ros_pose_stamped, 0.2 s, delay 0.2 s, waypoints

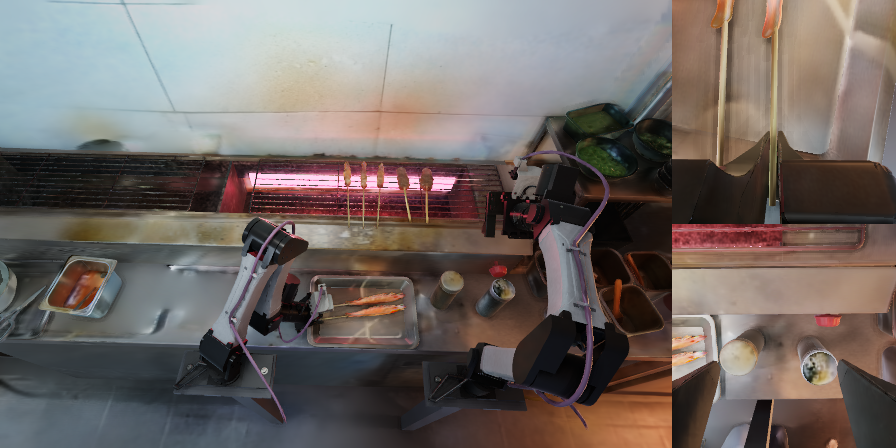R 311 -351 347, 63 1 -78, 1 -100 0, 87. L 179 86 23, 17 -78 -60, -98 -22 1, 5. Camera -176 30 1063, 56 2 -83, 4 -100 0
right_pose: {position: {x: 0.3114, y: -0.3509, z: 0.3471}, orientation: {x: -0.943, y: -0.004, z: -0.332, w: 0.003}}
right_gripper: {position: 0.0869}
left_pose: {position: {x: 0.1794, y: 0.0863, z: 0.0227}, orientation: {x: 0.699, y: -0.558, z: 0.346, w: 0.284}}
left_gripper: {position: 0.0045}

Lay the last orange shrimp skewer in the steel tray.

right_pose: {position: {x: 0.3113, y: -0.3509, z: 0.3470}, orientation: {x: -0.943, y: -0.004, z: -0.331, w: 0.003}}
right_gripper: {position: 0.0870}
left_pose: {position: {x: 0.1764, y: 0.0880, z: 0.0240}, orientation: {x: 0.703, y: -0.550, z: 0.350, w: 0.284}}
left_gripper: {position: 0.0003}
